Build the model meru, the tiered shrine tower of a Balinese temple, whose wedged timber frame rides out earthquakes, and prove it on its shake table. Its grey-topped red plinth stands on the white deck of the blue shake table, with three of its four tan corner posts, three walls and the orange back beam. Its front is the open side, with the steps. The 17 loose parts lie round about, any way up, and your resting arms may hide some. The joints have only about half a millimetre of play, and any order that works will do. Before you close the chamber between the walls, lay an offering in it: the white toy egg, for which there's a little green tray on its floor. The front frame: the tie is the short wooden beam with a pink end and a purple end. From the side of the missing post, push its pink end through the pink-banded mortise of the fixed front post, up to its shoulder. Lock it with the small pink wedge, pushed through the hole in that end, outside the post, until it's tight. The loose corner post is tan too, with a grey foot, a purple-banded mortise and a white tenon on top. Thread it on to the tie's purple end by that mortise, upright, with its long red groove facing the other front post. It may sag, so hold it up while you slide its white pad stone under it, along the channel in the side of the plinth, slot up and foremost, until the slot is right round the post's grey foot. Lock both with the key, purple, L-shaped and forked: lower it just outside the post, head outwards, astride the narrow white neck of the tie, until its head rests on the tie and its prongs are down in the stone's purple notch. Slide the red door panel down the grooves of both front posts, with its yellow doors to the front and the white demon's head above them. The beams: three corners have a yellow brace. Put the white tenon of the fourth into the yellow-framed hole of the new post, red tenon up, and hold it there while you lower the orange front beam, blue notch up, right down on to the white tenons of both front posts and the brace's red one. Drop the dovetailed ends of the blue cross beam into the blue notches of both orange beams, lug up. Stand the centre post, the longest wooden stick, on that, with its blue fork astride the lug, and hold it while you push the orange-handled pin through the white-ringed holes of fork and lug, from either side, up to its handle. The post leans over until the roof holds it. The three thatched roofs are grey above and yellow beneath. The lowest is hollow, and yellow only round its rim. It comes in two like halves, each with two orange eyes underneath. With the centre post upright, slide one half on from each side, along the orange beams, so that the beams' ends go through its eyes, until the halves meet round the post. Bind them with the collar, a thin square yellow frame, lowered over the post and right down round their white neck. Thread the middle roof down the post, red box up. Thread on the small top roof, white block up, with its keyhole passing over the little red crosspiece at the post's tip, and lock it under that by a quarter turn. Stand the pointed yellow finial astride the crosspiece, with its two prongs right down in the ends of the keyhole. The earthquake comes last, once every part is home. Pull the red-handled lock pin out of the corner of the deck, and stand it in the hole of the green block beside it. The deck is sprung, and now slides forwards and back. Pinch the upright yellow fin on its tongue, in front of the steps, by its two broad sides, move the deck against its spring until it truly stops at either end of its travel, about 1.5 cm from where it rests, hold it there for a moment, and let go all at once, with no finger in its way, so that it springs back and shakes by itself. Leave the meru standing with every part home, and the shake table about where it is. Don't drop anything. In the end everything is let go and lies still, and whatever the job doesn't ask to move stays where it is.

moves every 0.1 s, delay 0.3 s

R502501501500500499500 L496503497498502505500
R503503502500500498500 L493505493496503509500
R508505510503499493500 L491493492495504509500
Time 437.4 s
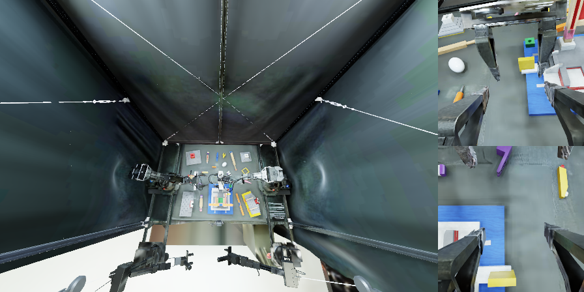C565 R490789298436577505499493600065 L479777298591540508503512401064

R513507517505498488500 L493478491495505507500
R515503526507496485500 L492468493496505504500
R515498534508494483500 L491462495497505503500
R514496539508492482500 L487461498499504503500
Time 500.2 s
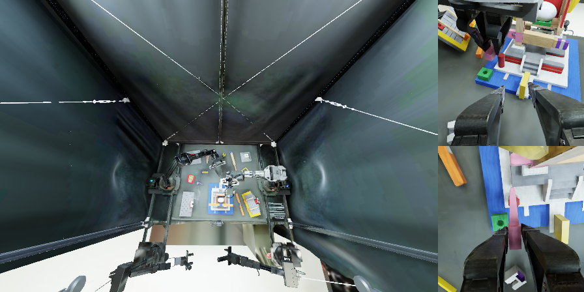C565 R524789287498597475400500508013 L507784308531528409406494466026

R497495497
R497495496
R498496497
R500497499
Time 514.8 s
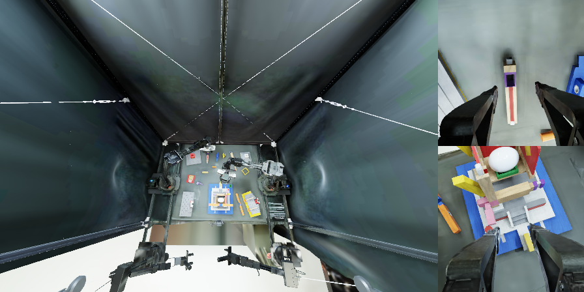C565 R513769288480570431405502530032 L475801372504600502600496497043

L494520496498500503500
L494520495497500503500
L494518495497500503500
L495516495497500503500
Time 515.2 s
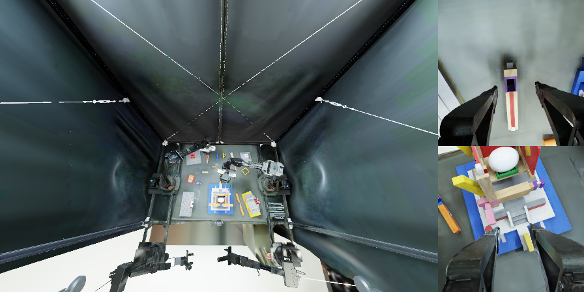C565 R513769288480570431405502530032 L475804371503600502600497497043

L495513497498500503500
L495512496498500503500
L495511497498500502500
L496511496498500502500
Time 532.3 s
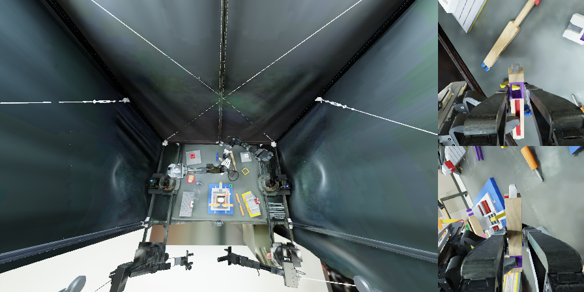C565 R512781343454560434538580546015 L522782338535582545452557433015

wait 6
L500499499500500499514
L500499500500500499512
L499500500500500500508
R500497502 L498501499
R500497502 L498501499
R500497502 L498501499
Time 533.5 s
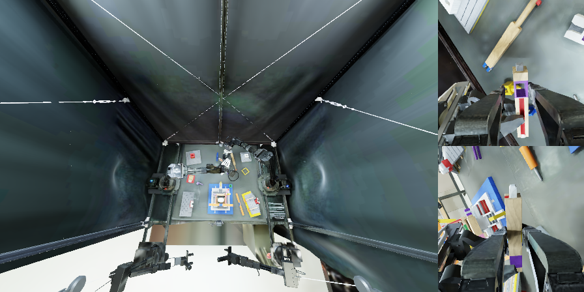C565 R512782343455560434539580546015 L522782338536582545452558434026

R500497502
R500498503
R500498502 L498499499
R501498502 L498497498
R500499502 L495493495
R500499502 L493487493500500501500
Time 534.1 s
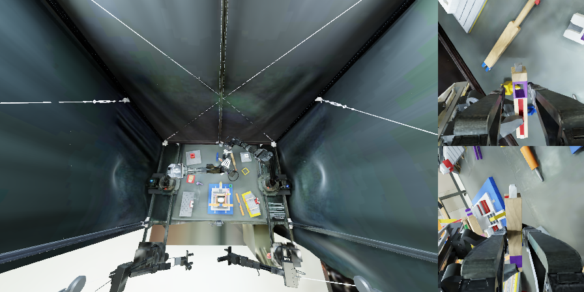C565 R512782342455560434538580546015 L522782338535582545452557433026

R500499502 L492482488
R501499501 L491478486500500500500
R501499500 L489470486498499497500
R500499499500499501490 L487464485497498494500
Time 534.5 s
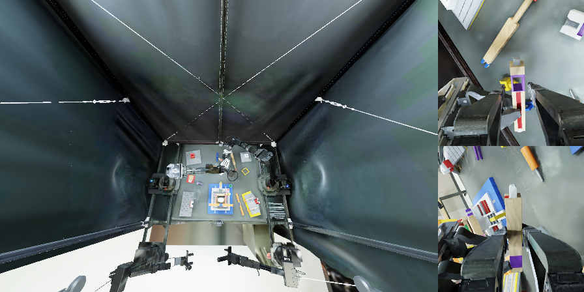C565 R512782343455560434538580546015 L519779336534582545452556433026

R493498489501493506490 L480453484494496490500
R487497480501488511490 L475446482492495488500
R476498466501481518490 L468442481490494487500
R468498455501476523490 L463442480489494486500
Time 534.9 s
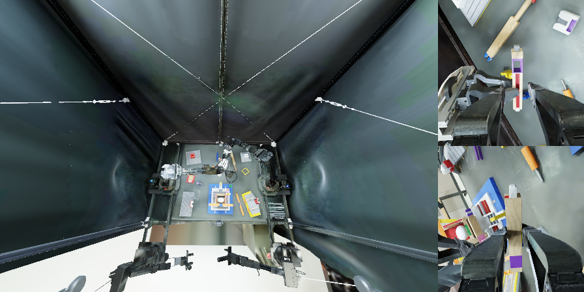C565 R512781343454559433535581547015 L515767331538582543458557429026

R465498448501474527490 L459445478488494485500
R466497447501474529490 L457449478488495486500
R469498447500475530490 L453453477487496486500
R470497447498477530490 L451457477487496486500
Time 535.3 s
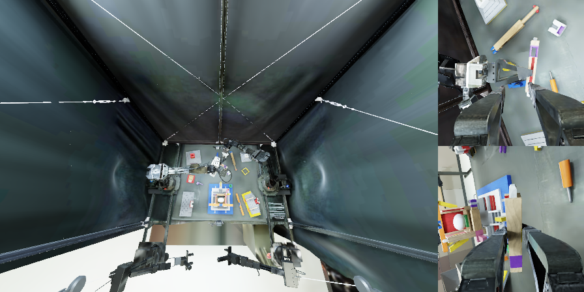C565 R503779331457549424498584554015 L502744325550578537475554419026

R473497446497478531490 L448463477486497486500
R475497443497479531490 L446467477486497486500
R479497442496480532490 L444473476485498487500
R481496442496481533490 L443477475484499487500
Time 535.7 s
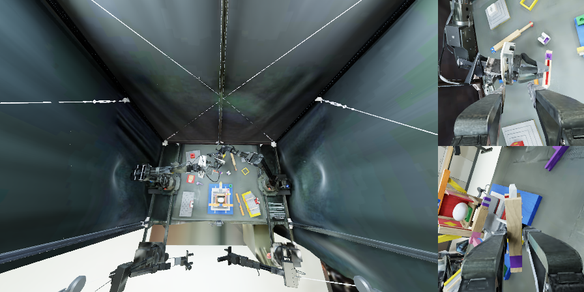C565 R492778313465533413451573548015 L483726317564572528490544411026

R485496441494482533490 L442484476484500488500
R488497440493482532490 L442489476483501488500
R493497440493481531490 L442495475483502488500
R497497441494481530490 L442499475483503488500
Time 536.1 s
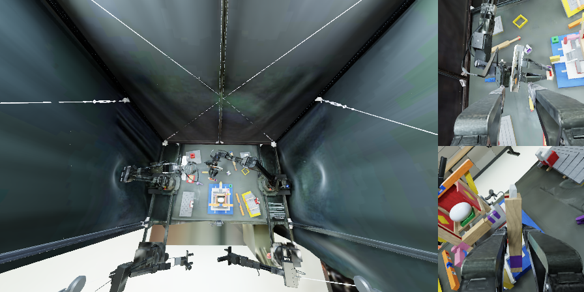C565 R485776295475516405416544530015 L460713308578561517501526404026

R499499451495485524490 L449504478485504489500
R500501461496488519490 L456507480487504491500
R500501478498494510490 L479508488493503496500
R501501489499497503490 L498509496497501501500
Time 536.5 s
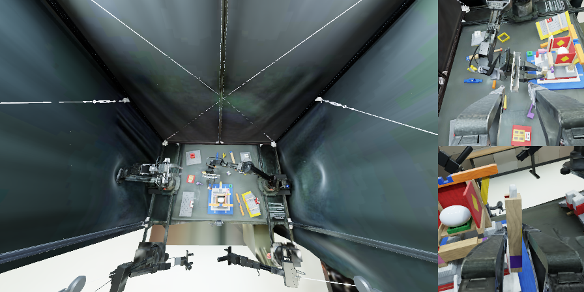C565 R483775276492503400401509509015 L436708299589545504502505400026

R501501495 L510509498500501504500
R501502497 L512508498501501505500
R502502497 L513507501501500505500
R502501497 L513508501501500505500
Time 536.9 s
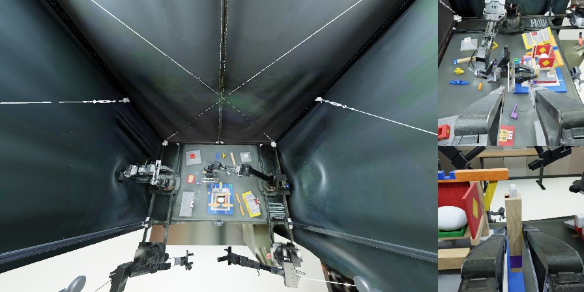C565 R483775271496501400400500504015 L427708296593538498499498400026

R501501498 L511506498501501504500
R501502497 L508504500
R501501498 L504502501
R501500497 L502501500
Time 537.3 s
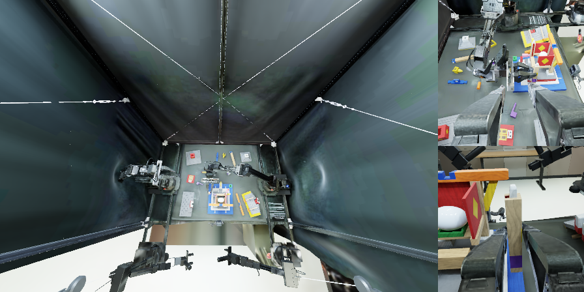C565 R483775271497501400400500503015 L429710296591540498498499400026

hold
hold
hold
hold
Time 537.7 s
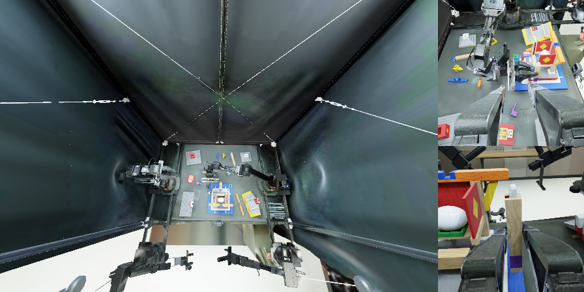C565 R483775270497501400400500503015 L430710296591541499499499400026

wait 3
R502501500
R504502499500499501490
R507501498
R508500498500499501490
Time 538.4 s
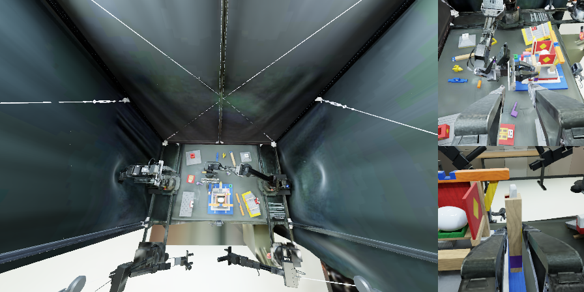C565 R483775270497500400400501503015 L430710296591541499499499400026

R508497499
R508494499500499502490
R508493499500498502490
R507492499
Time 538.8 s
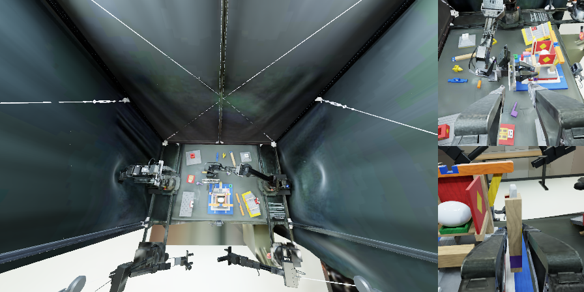C565 R486778269497499400400503503015 L430710296591541499499499400026

R504491499
R502491500501500503490
R501491500501500503490
R501492500502500503490
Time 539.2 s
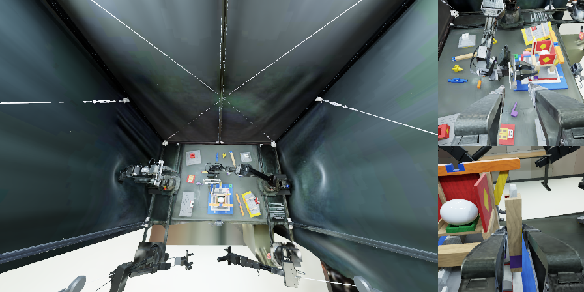C565 R488779269498498400400505501015 L430710296591542499499499400026

R500491500502499503490
R500493500
R499496500
R499496500
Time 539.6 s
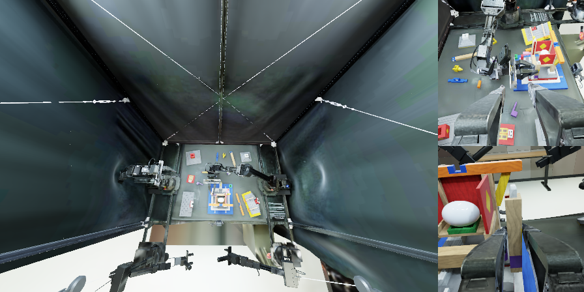C565 R488778269499499400400503501015 L430710296591541499499499400026

R499496501
hold
hold
hold
